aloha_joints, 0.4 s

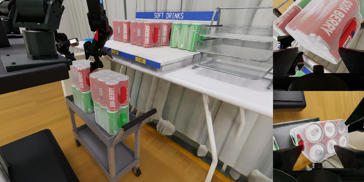R joints 38 133 65 -3 -31 51, 257 67 -25, -15 56 -82, 20 83 53, 86. L joints 23 138 27 28 57 41, 230 198 -26, 35 -75 -56, 47 66 -58, 86. Camera -86 -667 205, 61 65 -45, 73 -68 2
[0.396, 2.402, 0.472, 0.497, 0.998, 0.717, 1.00, 0.658, 2.319, 1.128, -0.048, -0.533, 0.891, 1.00]

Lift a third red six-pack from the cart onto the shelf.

[0.379, 2.415, 0.469, 0.456, 1.096, 0.721, 1.00, 0.662, 2.325, 1.164, -0.013, -0.676, 0.896, 1.00]
